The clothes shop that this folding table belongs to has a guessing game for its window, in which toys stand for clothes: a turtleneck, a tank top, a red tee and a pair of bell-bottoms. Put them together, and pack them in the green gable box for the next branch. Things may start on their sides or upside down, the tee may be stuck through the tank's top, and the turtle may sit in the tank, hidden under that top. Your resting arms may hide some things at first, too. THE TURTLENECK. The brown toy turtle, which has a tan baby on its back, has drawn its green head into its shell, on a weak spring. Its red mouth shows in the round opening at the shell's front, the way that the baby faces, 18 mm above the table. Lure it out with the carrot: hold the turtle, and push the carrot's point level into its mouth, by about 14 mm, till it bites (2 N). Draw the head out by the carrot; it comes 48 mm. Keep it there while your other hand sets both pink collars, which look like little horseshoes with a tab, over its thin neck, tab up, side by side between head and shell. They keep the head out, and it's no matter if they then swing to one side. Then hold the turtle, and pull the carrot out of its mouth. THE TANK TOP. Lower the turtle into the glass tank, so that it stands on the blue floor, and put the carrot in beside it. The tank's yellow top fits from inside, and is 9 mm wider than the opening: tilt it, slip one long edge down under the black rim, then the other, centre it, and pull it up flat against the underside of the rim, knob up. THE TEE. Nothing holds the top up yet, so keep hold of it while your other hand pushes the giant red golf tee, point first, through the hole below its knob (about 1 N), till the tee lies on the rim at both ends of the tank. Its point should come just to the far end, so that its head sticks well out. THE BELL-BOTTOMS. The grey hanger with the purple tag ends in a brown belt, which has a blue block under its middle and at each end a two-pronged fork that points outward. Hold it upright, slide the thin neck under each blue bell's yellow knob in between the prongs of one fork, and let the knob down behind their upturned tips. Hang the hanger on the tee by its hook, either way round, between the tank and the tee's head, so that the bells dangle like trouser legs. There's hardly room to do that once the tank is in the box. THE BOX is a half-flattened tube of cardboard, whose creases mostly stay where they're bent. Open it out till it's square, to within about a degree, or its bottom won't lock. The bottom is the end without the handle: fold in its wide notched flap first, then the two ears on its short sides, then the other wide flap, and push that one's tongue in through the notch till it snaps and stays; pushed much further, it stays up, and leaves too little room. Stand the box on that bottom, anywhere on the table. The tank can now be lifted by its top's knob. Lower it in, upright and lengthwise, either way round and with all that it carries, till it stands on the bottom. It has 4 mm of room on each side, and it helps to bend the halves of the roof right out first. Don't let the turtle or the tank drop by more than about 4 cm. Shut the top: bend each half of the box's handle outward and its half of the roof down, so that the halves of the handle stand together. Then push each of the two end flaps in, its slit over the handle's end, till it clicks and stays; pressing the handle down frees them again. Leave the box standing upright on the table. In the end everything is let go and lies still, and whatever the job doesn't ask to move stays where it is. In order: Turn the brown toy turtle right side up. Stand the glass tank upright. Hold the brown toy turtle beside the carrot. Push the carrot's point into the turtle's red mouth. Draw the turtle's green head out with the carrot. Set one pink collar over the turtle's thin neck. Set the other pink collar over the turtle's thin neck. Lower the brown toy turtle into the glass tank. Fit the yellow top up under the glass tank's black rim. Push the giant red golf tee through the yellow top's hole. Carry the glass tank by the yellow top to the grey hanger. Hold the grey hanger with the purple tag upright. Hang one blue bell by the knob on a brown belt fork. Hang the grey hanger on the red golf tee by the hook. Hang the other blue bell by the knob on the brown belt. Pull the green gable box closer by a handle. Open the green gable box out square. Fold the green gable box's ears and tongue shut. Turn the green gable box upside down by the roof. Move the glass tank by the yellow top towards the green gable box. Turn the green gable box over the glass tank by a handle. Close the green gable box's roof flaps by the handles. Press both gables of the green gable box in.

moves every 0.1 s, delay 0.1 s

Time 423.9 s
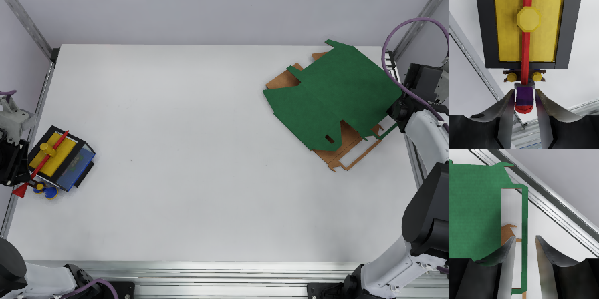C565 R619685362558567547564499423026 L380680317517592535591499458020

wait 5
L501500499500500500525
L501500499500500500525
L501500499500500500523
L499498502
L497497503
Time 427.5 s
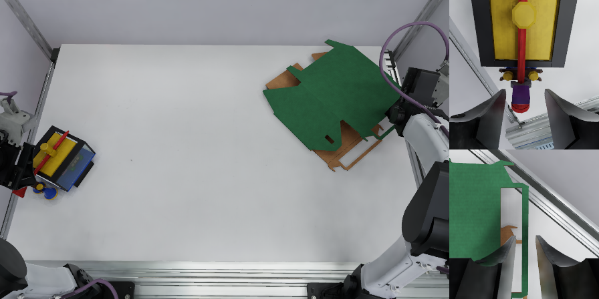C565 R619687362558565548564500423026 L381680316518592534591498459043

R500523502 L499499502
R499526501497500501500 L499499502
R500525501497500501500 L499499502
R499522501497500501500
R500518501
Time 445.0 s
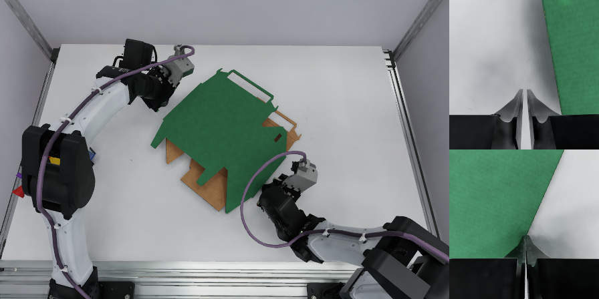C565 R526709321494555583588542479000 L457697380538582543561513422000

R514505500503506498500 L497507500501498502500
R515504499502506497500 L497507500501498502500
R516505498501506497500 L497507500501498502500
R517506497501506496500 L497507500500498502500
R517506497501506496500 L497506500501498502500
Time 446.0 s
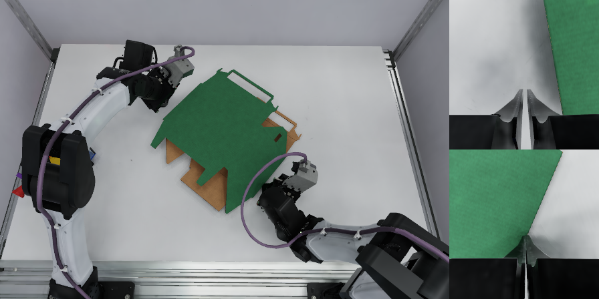C565 R528709321497553585588542477000 L456697380537582544561514422000

R507503499500503498500 L499504500
R504501500 L499504500
R503501499 L499504500
R502501499 L499504500
R502501499 L499504500
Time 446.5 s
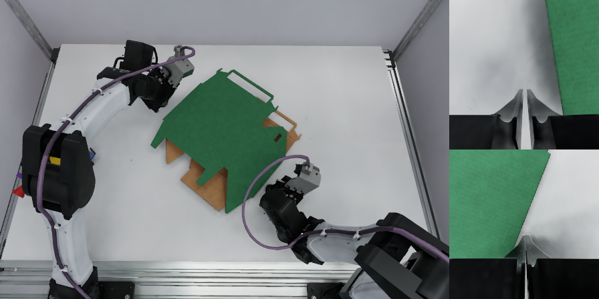C565 R529709321499553585588541475000 L456698380536582544562514423000

R502501499 L500504500
R502501499 L500503500
R502501499 L500502500
R502501499
R502502499
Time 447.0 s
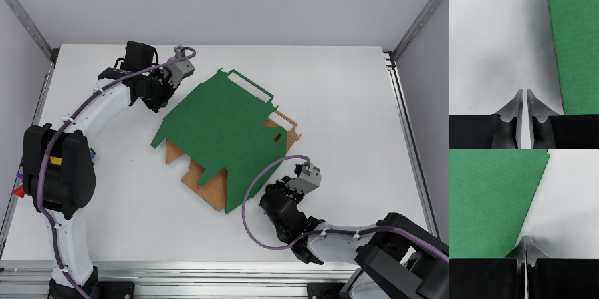C565 R529709321499553585588541475000 L456698380536582544562515423000

R502501499
R501501499
R500502501 L506503497
R498502503 L511505493
R497502505 L517506489
R495500508 L520503488
R495499508 L518491490
R495499507 L515479493503499499500
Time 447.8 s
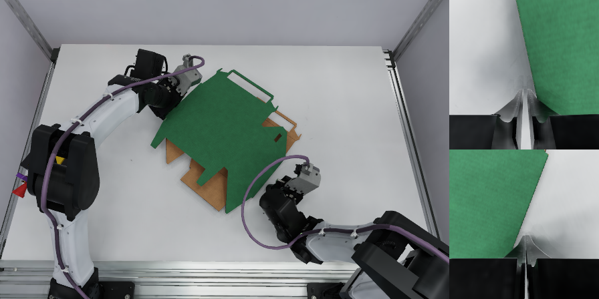C565 R529710322500553585588541475000 L462703375535584541561513422000

R495499505 L512470494504499499500
R495499504 L514464490503499498500
R495499504 L519460486503500497500
R495499505 L521457483502501497500
R495499505 L522460480501501497500
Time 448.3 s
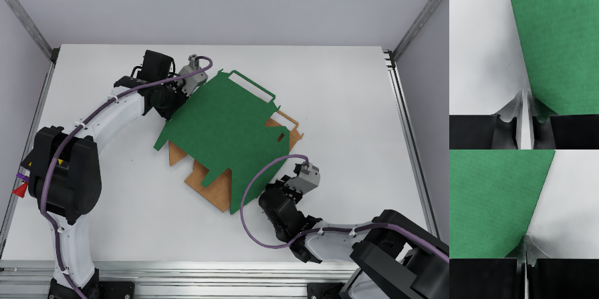C565 R529710322501552585588541474000 L465699375533583545563517424000

R495499505 L522464477499502497500
R495499504 L519470479499502497500
R494499504 L519471479499503497500
R494499504 L519473479498503497500
R494499504 L519475479498503497500
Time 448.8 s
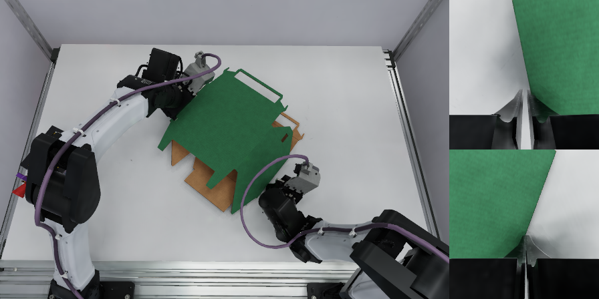C565 R529710322501552585588541474000 L469694372532583546563518425000

R495499505 L517476480498503497500
R495499505 L517478480498503497500
R495499505 L517479480498503497500
R494499504 L518480479498503497500
R494499504 L518481479498503496500
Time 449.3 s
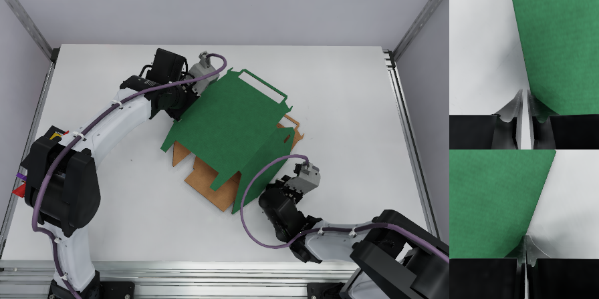C565 R529710322501552585588540474000 L471691370532582547563519425000

R493499504 L517482479497503496500
R493499503 L514485481497502497500
R493499503 L510487483497502497500
R494499503 L508488484497502497500
R494499504 L508488484497502497500
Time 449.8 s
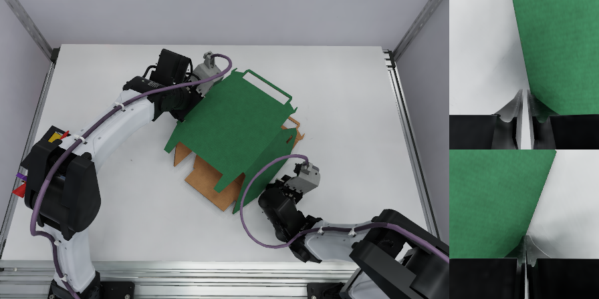C565 R529710322501552585588540474000 L474690369532582547563519425000

R494499503 L508488484497502497500
R493499503 L508488484497503497500
R493499503 L508488484497503497500
R494499503 L508489484497503497500
R494499504 L508488484497503497500
R494499503 L508488484497503497500
R494499503 L508488484497503497500
R493499503 L508488484497503497500
R493499503 L508488484497503497500
R493499503 L508489486497503497500
R494499503 L505491490498502498500
R494499503 L502495496
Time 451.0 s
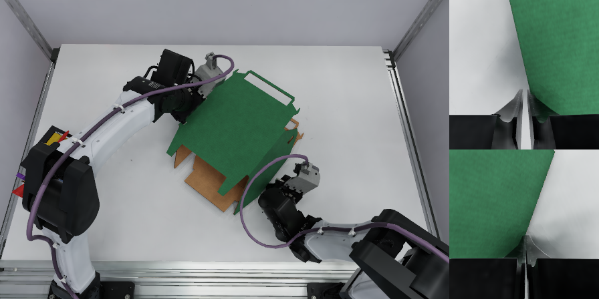C565 R529710322501552585588540474000 L476687365534583545562516423000

R494499503 L500498499
R494499503 L500498501
R494499503 L500498501
R494499503 L500498501
R494499503 L500497502
